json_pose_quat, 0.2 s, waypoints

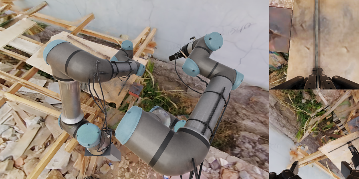R 441 -256 303, 52 24 -82, -42 91 0, 87. L 531 45 16, 0 1 -100, 42 91 1, 6. Camera -178 -2 965, 51 1 -86, -2 -100 -2
{"right": {"position": [0.441, -0.256, 0.303], "rotation": [0.295, -0.207, 0.931, 0.066], "gripper": 0.087}, "left": {"position": [0.531, 0.045, 0.016], "rotation": [0.000, -0.216, -0.976, -0.004], "gripper": 0.006}}

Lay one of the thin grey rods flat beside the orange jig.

{"right": {"position": [0.440, -0.256, 0.304], "rotation": [0.294, -0.206, 0.931, 0.066], "gripper": 0.088}, "left": {"position": [0.531, 0.045, 0.020], "rotation": [0.000, -0.216, -0.976, -0.003], "gripper": 0.018}}
